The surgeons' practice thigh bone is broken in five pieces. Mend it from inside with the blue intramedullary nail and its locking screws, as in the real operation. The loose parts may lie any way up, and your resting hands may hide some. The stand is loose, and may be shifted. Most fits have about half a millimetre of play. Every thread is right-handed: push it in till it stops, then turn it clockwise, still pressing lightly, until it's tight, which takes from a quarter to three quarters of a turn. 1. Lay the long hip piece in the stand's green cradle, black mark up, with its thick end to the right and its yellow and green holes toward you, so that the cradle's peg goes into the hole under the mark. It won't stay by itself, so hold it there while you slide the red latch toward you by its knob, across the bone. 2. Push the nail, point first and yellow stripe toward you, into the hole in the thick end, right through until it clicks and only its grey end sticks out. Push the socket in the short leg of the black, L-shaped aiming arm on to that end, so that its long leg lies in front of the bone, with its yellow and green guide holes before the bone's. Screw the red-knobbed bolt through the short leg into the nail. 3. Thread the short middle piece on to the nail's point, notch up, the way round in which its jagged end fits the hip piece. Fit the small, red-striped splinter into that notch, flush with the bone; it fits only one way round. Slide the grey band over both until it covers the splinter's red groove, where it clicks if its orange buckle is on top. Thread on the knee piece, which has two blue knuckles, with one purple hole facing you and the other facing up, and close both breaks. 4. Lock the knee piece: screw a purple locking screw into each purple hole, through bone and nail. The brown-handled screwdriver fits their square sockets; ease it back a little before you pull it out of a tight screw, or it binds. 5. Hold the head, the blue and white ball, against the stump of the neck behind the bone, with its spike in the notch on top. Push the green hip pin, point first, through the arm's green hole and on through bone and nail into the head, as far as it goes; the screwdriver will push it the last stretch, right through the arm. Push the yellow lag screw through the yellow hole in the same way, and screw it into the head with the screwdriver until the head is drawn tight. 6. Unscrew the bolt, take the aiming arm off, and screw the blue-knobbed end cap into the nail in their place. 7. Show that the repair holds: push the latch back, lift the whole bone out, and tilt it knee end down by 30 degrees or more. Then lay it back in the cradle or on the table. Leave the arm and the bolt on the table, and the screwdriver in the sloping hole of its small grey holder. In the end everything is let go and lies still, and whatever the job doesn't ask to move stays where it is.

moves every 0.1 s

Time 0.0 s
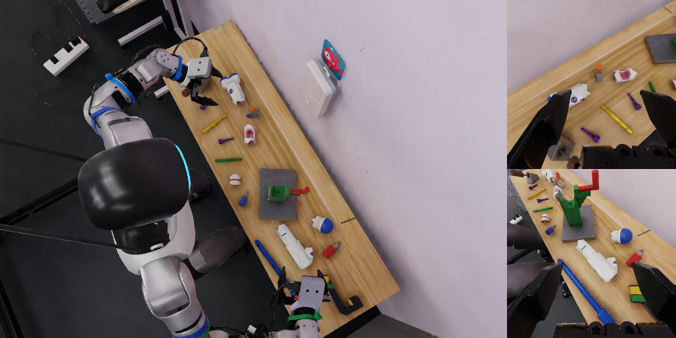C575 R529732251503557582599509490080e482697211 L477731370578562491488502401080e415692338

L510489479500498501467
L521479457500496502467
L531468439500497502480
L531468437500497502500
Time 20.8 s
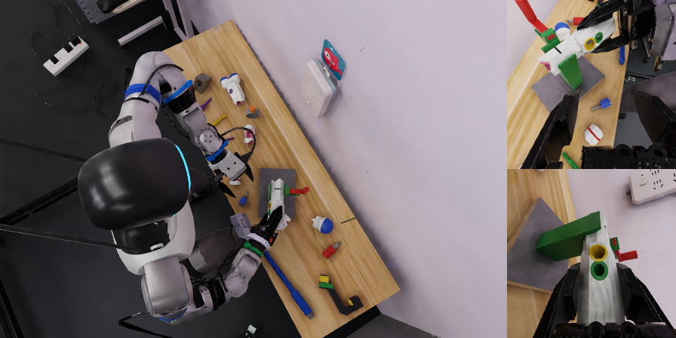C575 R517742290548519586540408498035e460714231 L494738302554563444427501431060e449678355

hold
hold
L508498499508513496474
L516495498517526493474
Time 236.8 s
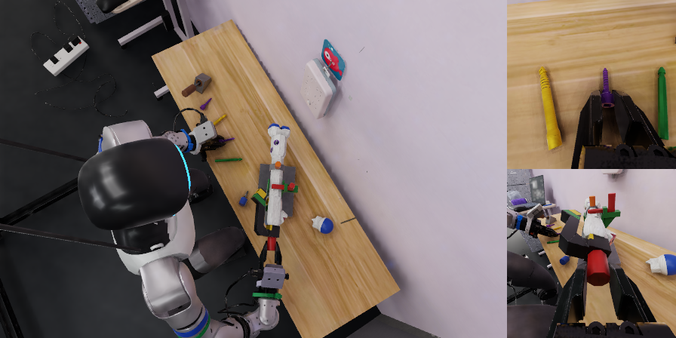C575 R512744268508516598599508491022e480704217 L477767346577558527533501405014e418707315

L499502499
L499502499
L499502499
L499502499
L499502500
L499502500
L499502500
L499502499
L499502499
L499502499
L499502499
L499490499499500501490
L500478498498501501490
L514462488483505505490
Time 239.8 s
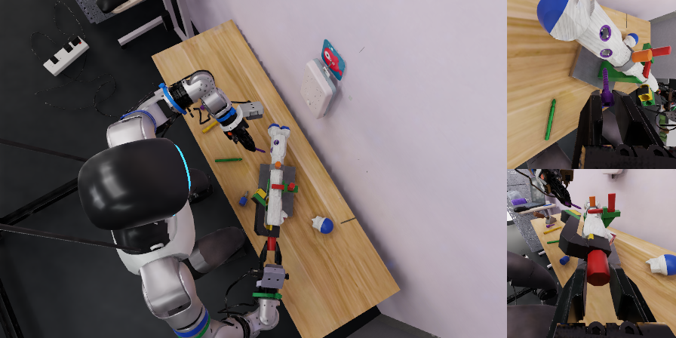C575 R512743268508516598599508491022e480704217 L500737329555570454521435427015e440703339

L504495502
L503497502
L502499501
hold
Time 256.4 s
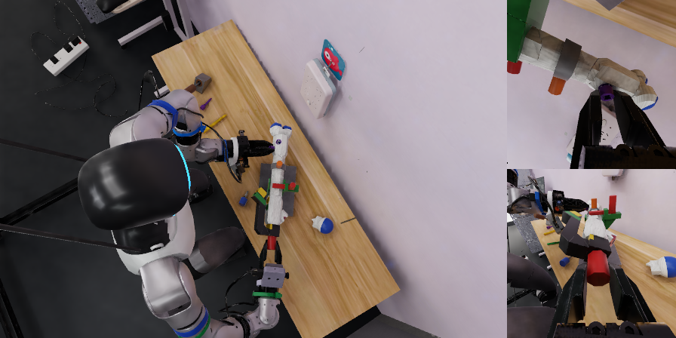C575 R512743269508515599599507491022e480704217 L513739331598520509483544588016e459697341

L500500497
L501500497
L500500497
L500500497
L500500497
L500500497
L500500498
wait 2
L500500499500500500514
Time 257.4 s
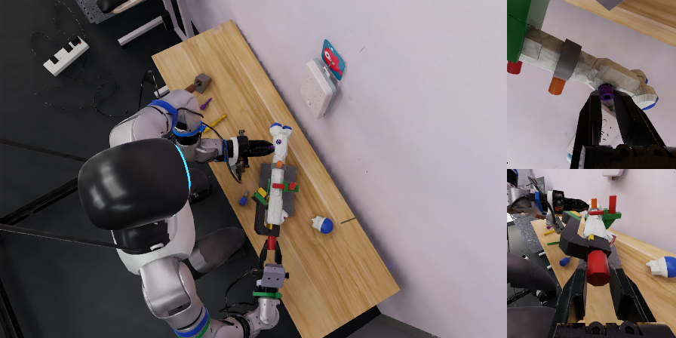C575 R512743269508515599599507491022e480704217 L513739331598520509483544588017e459697341

L500500499500500500512
L501499499500500499508
L501496504
L501496504
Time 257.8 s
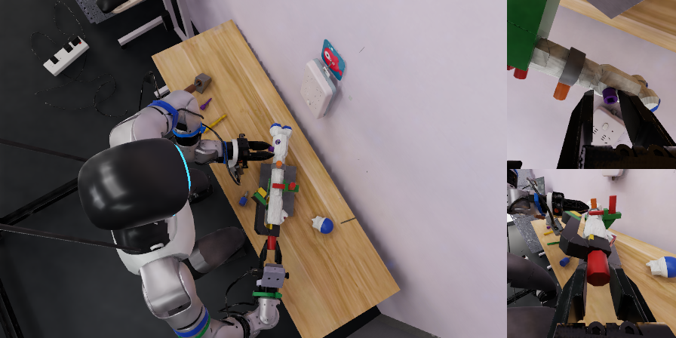C575 R512743269508515599599507491022e480704217 L513740329597522506484544588028e459697342

L501497503
L498497504492506513500
L495496505484513528500
L492500498476518540500
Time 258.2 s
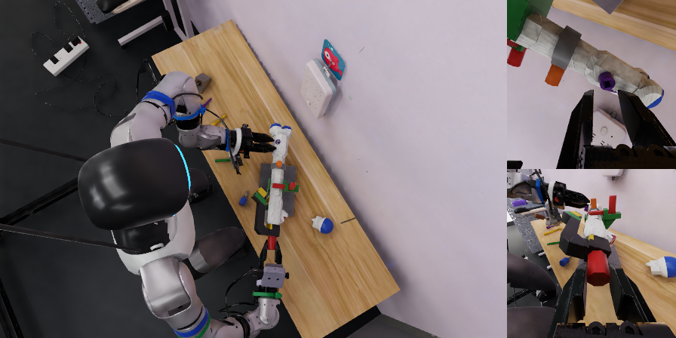C575 R512743269508515599599507491022e480704217 L514736333593537495485548587028e459686349

L485508491473518544500
L485512485479513531500
L487510492488504518500
L492507497496499507500
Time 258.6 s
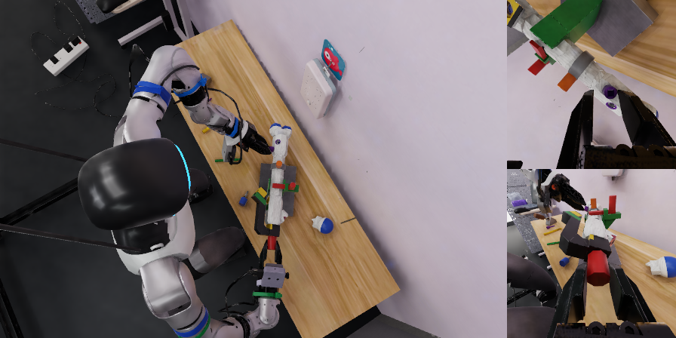C575 R512743269508515599599507491022e480704217 L511739329574561472481559578028e458672354

L498501504499497502500
L500500505
R499502499 L500500505
L500500504
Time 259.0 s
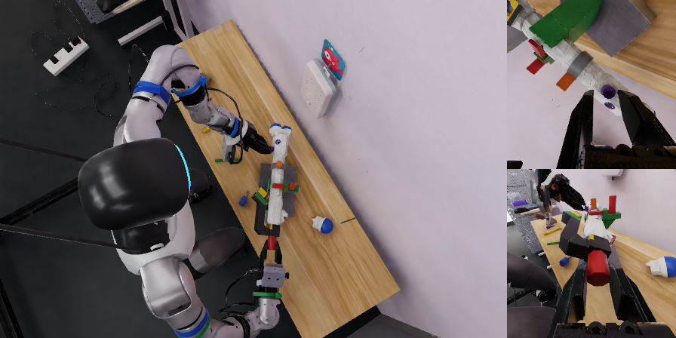C575 R513743269508515599599507491022e480704217 L510739330574561473479560578028e458672354

L500500502
hold
R499502500
hold
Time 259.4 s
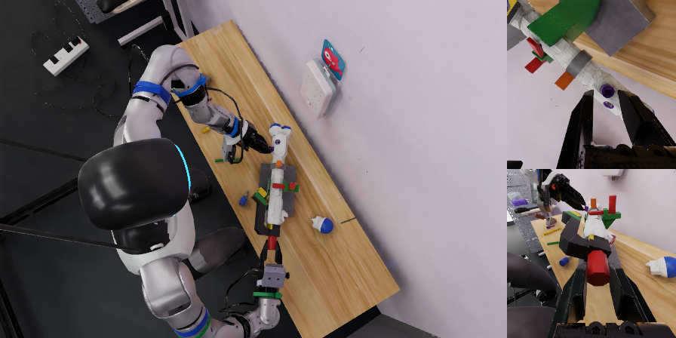C575 R513743269508515599599507491022e480704217 L510739330574562473478560577028e458672354

R499502500
R498501499
R498501500 L503502501
R498501500 L506503501
R498502500 L509504502
R499502500 L509504501
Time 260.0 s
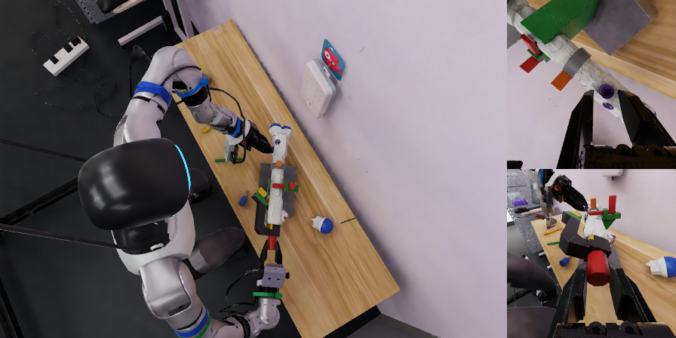C575 R513743269508515599599507491022e480704217 L512740330574562474478559577028e459673354

R498502499 L506502501
R498502499 L504500501
R498502500 L502499500500501500495
R499502500 L502499500500501500495
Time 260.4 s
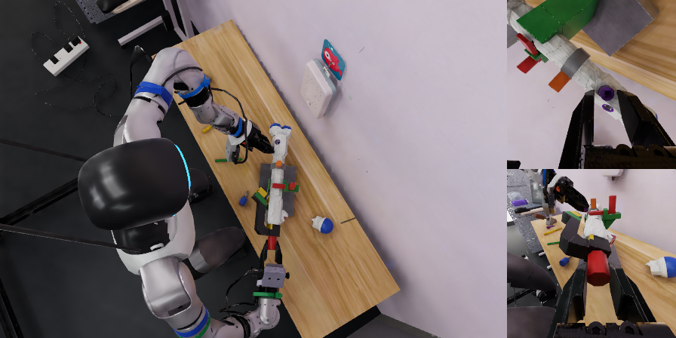C575 R513743269508515599599507491022e480704217 L513740330574562473478560577025e460673353

R498502500 L502499500500501500493
R498502500 L502499501501500499493
R498502500 L502499501501500499493
R498502500 L502500501501500500493
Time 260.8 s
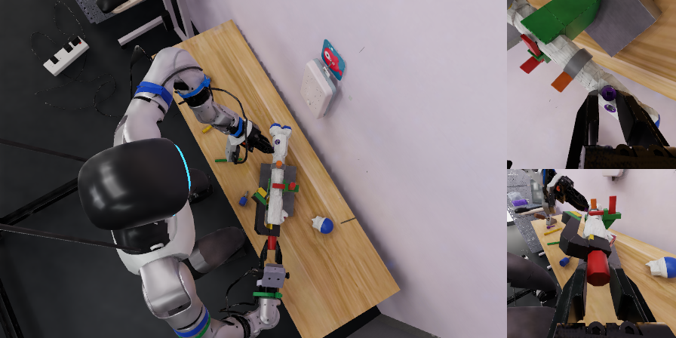C575 R513743269508515599599507491022e480704217 L513740330574562472479560577019e460673353

R499502500 L502500501501500500495
R498502500 L502500501501500500495
R498502499 L502500501515506498506
R499502500 L502500500528512497500
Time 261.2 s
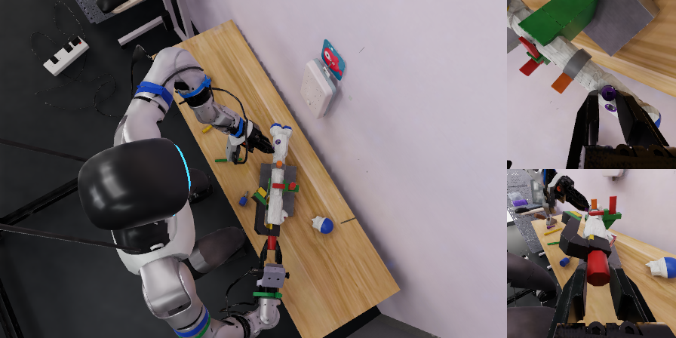C575 R512743269508515599599507491022e480704217 L513740330573563475482554582019e461672353

R499502499 L501500501538516496500
R499503499 L498502499539517496500
R499503499 L497503499540517497500
R499503498 L496504500540518497500e511503494
